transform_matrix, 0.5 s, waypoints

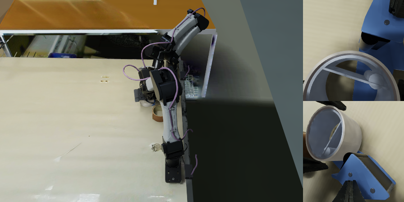R 112 -161 67, 21 63 -74, 43 -75 -51, 0. L 140 -78 43, 10 -54 -83, -98 -18 0, 90. Camera 64 978 1099, 3 -70 -72, -100 -4 0
right matrix: 0.879 0.426 0.215 0.112 0.207 -0.746 0.632 -0.161 0.430 -0.511 -0.744 0.067; gripper: 0.000
left matrix: 0.153 -0.984 0.096 0.140 -0.820 -0.181 -0.544 -0.078 0.552 0.005 -0.834 0.043; gripper: 0.090

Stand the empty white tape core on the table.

right matrix: 0.885 0.403 0.231 0.114 0.196 -0.775 0.601 -0.168 0.421 -0.487 -0.765 0.060
left matrix: 0.161 -0.982 0.095 0.140 -0.821 -0.186 -0.539 -0.076 0.547 0.009 -0.837 0.040
